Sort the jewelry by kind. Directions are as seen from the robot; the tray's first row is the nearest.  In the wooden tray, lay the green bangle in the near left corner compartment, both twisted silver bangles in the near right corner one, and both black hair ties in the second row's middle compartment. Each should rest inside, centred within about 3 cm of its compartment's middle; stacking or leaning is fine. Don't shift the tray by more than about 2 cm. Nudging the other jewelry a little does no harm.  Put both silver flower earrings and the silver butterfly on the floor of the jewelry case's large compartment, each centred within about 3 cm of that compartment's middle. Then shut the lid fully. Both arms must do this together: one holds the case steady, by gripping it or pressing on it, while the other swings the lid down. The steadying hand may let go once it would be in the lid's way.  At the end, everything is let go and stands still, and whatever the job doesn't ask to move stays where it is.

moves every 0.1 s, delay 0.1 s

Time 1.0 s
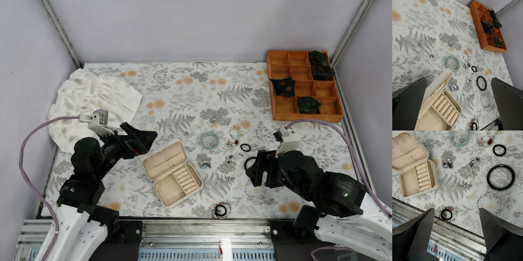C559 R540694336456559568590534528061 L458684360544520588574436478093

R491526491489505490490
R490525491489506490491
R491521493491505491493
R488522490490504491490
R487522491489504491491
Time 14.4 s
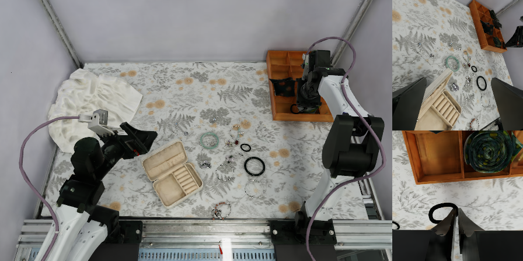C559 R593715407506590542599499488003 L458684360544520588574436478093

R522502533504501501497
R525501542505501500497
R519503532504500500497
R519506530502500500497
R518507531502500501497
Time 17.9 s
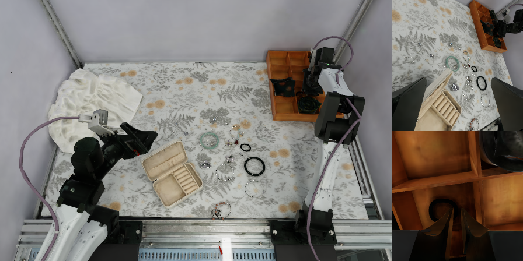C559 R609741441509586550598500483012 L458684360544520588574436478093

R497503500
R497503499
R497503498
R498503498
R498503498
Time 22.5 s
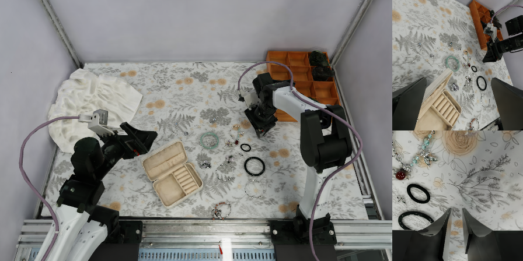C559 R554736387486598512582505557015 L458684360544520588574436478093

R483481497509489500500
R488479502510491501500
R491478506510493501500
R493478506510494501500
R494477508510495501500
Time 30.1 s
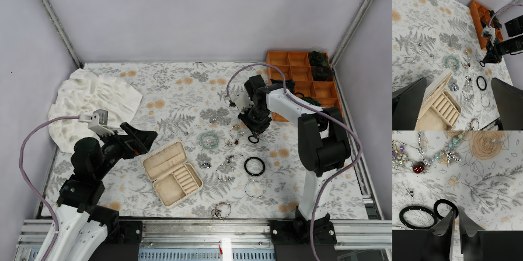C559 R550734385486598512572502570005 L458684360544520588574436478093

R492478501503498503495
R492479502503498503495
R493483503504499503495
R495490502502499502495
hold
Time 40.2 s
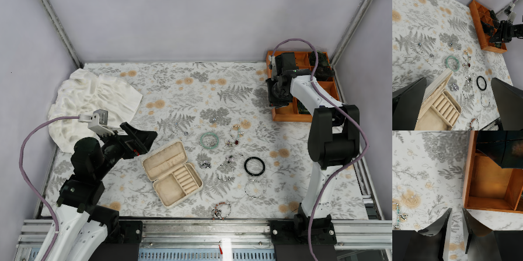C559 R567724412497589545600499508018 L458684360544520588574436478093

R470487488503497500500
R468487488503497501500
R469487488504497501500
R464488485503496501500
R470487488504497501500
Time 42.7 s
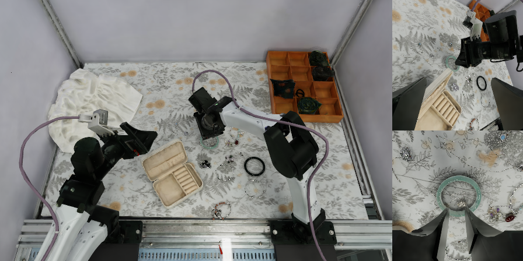C559 R507734385485592537593500537023 L458684360544520588574436478093

R487495495
R488495495499499499500
R490495496
R492494497
R492494497499499499500
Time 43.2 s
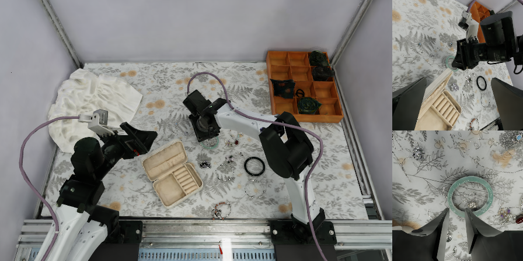C559 R502735383485592536593501538023 L458684360544520588574436478093

R493493498
R495493499
R497493499
R499493499
R499493499
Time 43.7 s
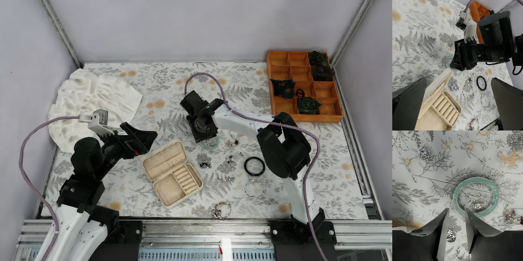C559 R501735383484592535592501538023 L458684360544520588574436478093

R499493499
R499493500
R500496500
hold
R502501499
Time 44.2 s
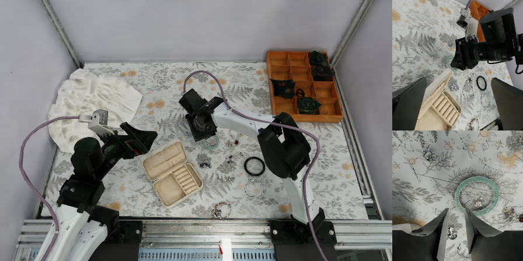C559 R500733383484592535592501539023 L458684360544520588574436478093

hold
hold
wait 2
R499502500506500502500
R499504500511500504500
R499505500517500507500
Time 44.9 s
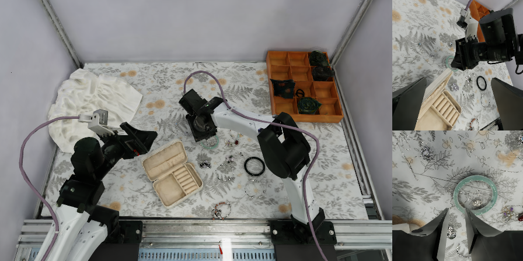C559 R501734383486592536592499538023 L458684360544520588574436478093

R497498502522500510500
R491484510523500513500
R487479515521500513500
R487482516515500511500
R491489513511500508500
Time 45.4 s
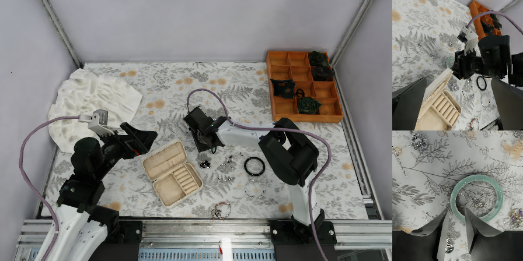C559 R502741380482586548592497539023 L458684360544520588574436478093

R494493509507500506500
R497496506506500504500
R498498504505500504500
R500501503504500503500
R500504502503500502500
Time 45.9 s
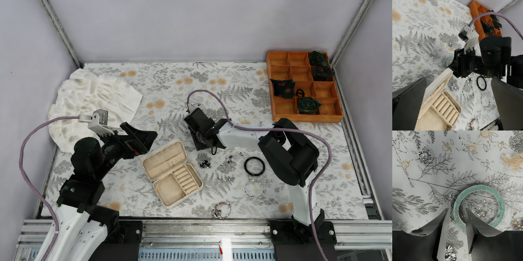C559 R500741382479582553592499538023 L458684360544520588574436478093

R499503502503500502500
R500503502503500502500
R501503501
R501504500
R501503500
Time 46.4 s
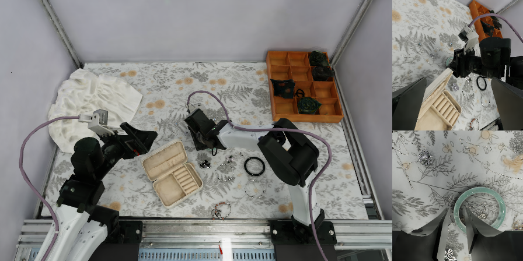C559 R500741382478581554592499538023 L458684360544520588574436478093

R501503500
R501502499
hold
R499498501
hold
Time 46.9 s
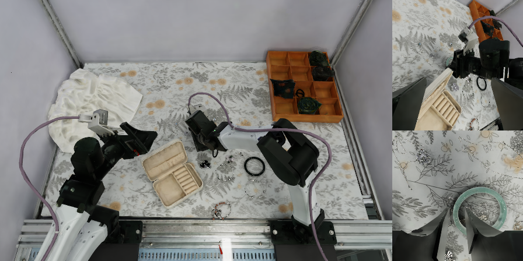C559 R500742382478581555592500538023 L458684360544520588574436478093

hold
hold
R500499500500499500476
R500498500500500500476
R500499499500499500485
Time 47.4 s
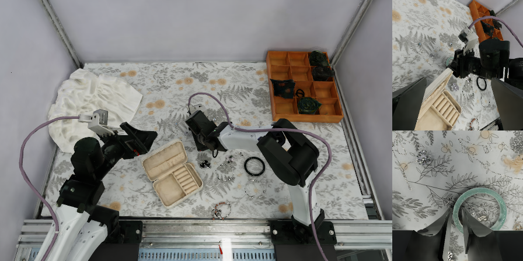C559 R500742383478580555593500538011 L458684360544520588574436478093

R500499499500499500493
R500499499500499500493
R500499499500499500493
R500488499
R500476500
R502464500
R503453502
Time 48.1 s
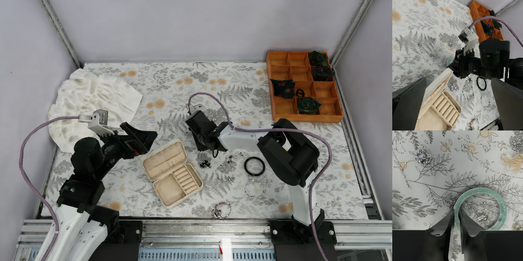C559 R501742382479581554592499538007 L458684360544520588574436478093

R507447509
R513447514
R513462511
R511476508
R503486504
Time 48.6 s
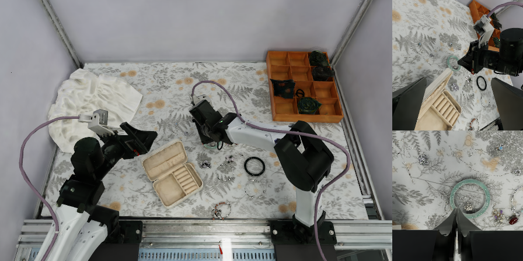C559 R505729384478580556593499538000 L458684360544520588574436478093

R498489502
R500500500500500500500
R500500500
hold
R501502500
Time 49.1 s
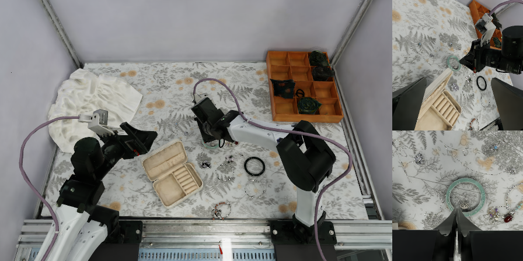C559 R506728384479581555592498538000 L458684360544520588574436478093

R501503502499506500514
R500504503497512500507
R500506505496519500508
R499508507495525500500
R500514507493529499506
R502519504491530497505
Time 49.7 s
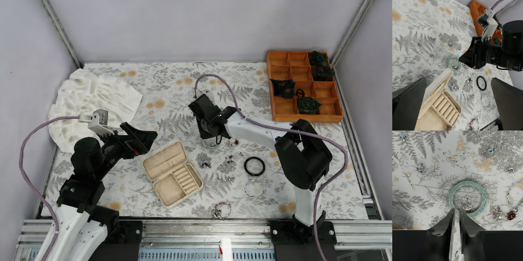C559 R504727386485582556597502523008 L458684360544520588574436478093

R504518503491531497507
R506517502491532497500
R507517501492532497507
R507517501492532496505
R508518500492530495507
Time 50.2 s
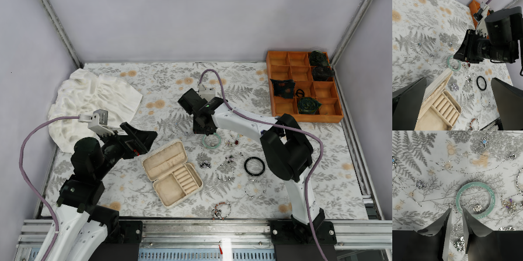C559 R502729389500586551600504494017 L458684360544520588574436478093

R509518498492528495500
R511517496494521494500
R513515494495514494500
R513513495497509494500
R510511497498506494500
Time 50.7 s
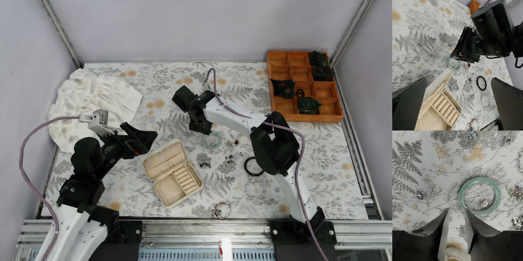C559 R502731389511589544595502470022 L458684360544520588574436478093

R509510499499505495500
R508510500499504495500
R507510500499503495500
R505507500499502496500
R503503500
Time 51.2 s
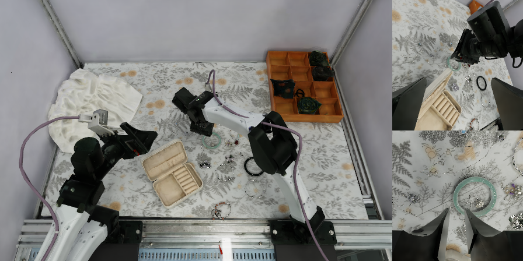C559 R503733389516589542594499467022 L458684360544520588574436478093

hold
R500498500
R499498500
R498498500
R499498500
R499498500
R498498500
R498498500
R499498500
R498498500
R497505501
R495511501501499502500
R494515502
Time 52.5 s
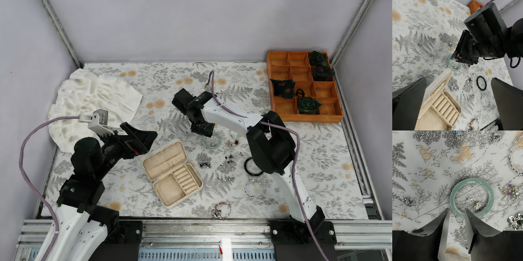C559 R504734389518589542594497466022 L458684360544520588574436478093

R494519501
R497519499
R500521497
R501523496
R502525495497499498500
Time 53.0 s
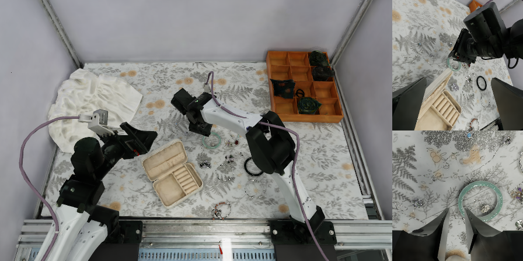C559 R502734391515588545594501466022 L458684360544520588574436478093

R502526495497499498500
R503527495497500498500
R503527495497500498500
R503524495497500498500
R503521495497499498500
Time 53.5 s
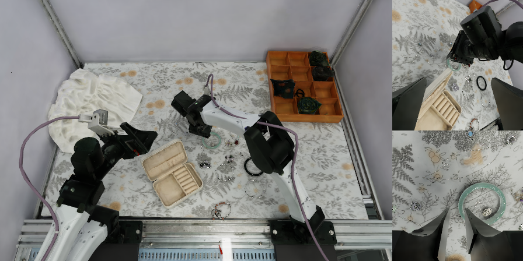C559 R501737391515588545594501466022 L458684360544520588574436478093

R503519495497499498477
R503518495497499498477
R504518494497500498486
R504518494497500498500
R504517494497499498500
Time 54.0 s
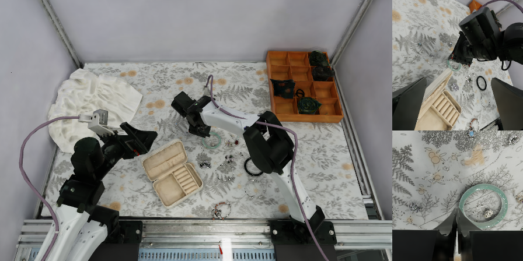C559 R502739391515588545594501466000 L458684360544520588574436478093

R502511496
R501506498
R500502499
hold
hold
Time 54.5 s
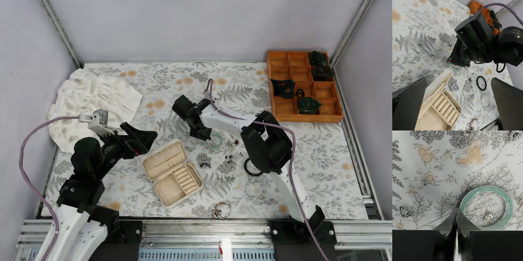C559 R503742390517589543594499467000 L458684360544520588574436478093

hold
hold
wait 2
R499492500499503501500
R499484500498507501500
R502480500496511502500
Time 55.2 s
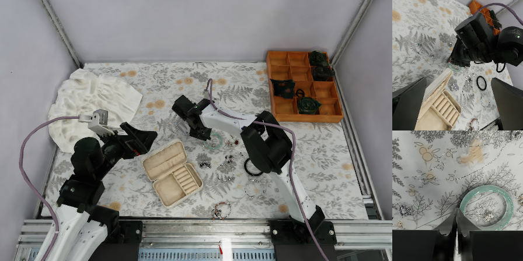C559 R502742389516589542594498467000 L458684360544520588574436478093

R505477501495516503500
R509482500495516503519
R512490499495515502519
R512500499496511501517
R509505500497508500500
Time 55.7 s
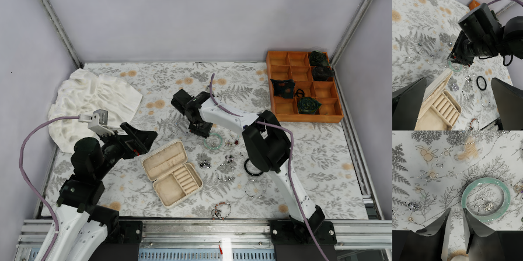C559 R503738389519591536590499456018 L458684360544520588574436478093

R505506501499506500500
R504507500499505500500
R503507501499504500500
R503507501500504501500
R503509501500504501500
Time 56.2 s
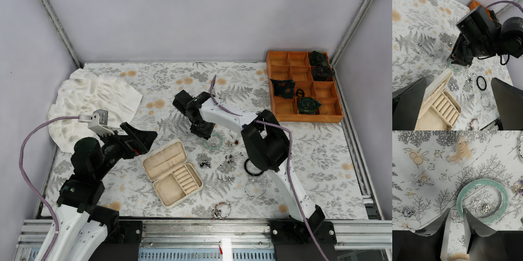C559 R503740389520592535589498454018 L458684360544520588574436478093

R503510501500504501500
R503510502500504501500
R503510501500504501500
R503509502500504501500
R503509501500504501500
R503509501500504501500
R503509502500504501500
R503509501500504501500
R503509501500504500500
R503509501500504501500
R503509502500504501500
R503509502500504500500
R503509501500504500500
R503509501500504500500
R503509501500504500500
R505502503500504501500
R507496504500504500500
R507496504500504500500
R508496505500504500500
R508499505500504500500
R508502505500504500500
R508503505500504500500
R508506504500504500500
R507509504500504500500
R507510504500504500500
R508510505500504500500
R507509504500503500500
R507510504500503500500
R508510504500504500500
R507509504500504500500
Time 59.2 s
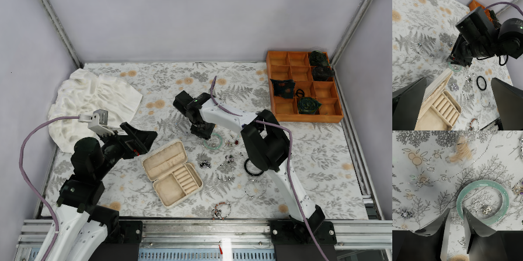C559 R503741389519592535589499454018 L458684360544520588574436478093

R507510504500504500500
R507509504500504500500
R507510504500504500500
R508510504500504500500
R508510504500503500500
R507510504500503500500
R507509504500503500500
R503502504500503501500
R503502504
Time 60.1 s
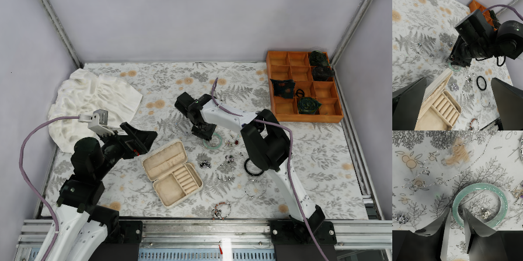C559 R504743389520592534589498454018 L458684360544520588574436478093

R503502504
R503502504
R503501504
R503502504
R503501504
R503501504
R503502504
R503502504
R503501504501502500487
R503502504501502500487
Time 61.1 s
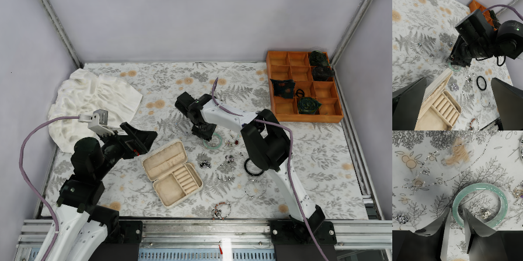C559 R504743389519592534589499453016 L458684360544520588574436478093

R504501503500502499492
R503501503
R503501503
R503501503
R503501503
R502501503
R503501503
R502501503
R503501503
R503501503
R503501503
R503501503
R502501503
R503501503
R503501503
R503501503
R503501503
R503490503
R503480503
R503469503
